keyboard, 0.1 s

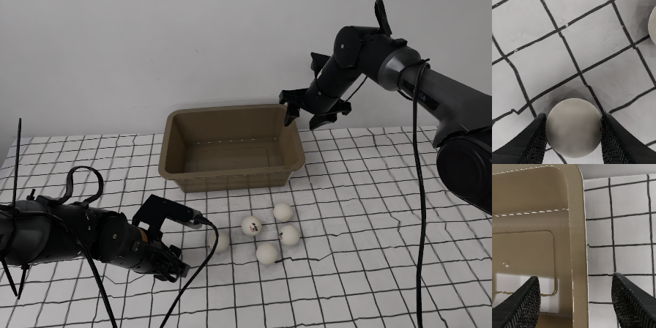R 106 421 523, -28 90 32, 96 28 7, 51. L -163 522 255, 13 95 29, 92 0 -40, 38. Camera 546, -2 73 69, 100 3 0

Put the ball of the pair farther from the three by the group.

L> d2 r14 e1 x5
